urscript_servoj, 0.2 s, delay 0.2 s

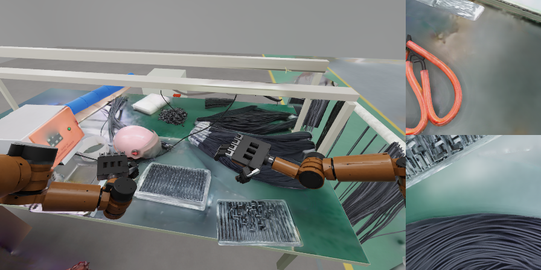R joints 148 -54 -1 69 -95 -33 -28, 628 -145 154, 14 4 -99, -93 -34 -15, 111, tips -94 -59 160, -148 -175 145, -124 -197 143, -38 -91 42, -19 -109 35. L joints -132 -74 -10 61 34 -95 74, 697 420 37, 10 8 -99, 52 84 12, 41, tips -95 77 146, -98 118 150, -74 135 149, -36 90 43, -18 109 35. Torso joints 583. Base. Head 0 39. Camera 95 -1 787, 78 0 -63, 0 -100 0
servoj([2.5750, -0.9430, -0.0257, 1.2077, -1.6601, -0.5839, -0.4851]) # right
rq_move(67) # right
set_thumb([-0.094, -0.059, 0.160]) # right
set_index([-0.148, -0.175, 0.145]) # right
set_middle([-0.124, -0.197, 0.143]) # right
set_ring([-0.038, -0.091, 0.042]) # right
set_little([-0.019, -0.109, 0.035]) # right
servoj([-2.3048, -1.2852, -0.1829, 1.0687, 0.5959, -1.6509, 1.3001]) # left
rq_move(185) # left
set_thumb([-0.095, 0.077, 0.146]) # left
set_index([-0.098, 0.118, 0.150]) # left
set_middle([-0.074, 0.135, 0.149]) # left
set_ring([-0.036, 0.090, 0.043]) # left
set_little([-0.018, 0.109, 0.035]) # left
set_torso([0.583])
set_base([0.000, 0.000, 0.0000])
set_head([0.0005, 0.6848])

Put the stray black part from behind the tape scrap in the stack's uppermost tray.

rq_move(68) # right
set_index([-0.147, -0.174, 0.146]) # right
servoj([-2.2982, -1.2981, -0.1891, 1.0415, 0.6047, -1.6383, 1.2910]) # left
rq_move(187) # left
set_middle([-0.074, 0.136, 0.149]) # left
set_ring([-0.037, 0.091, 0.043]) # left
set_base([0.000, 0.000, -0.0006])
